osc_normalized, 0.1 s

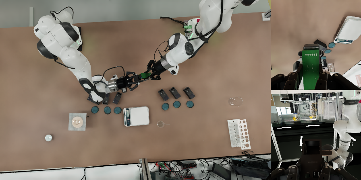R 370 17 266, -14 95 29, -99 -15 1, 41. L 359 58 312, 21 -59 -78, 97 24 8, 34. Camera 584 -39 1525, -11 1 -99, 7 100 0

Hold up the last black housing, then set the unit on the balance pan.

[0.000, 0.000, 0.000, 0.000, 0.000, 0.000, 0.97, 0.001, -0.003, -0.004, 0.003, 0.006, -0.007, 1.00]
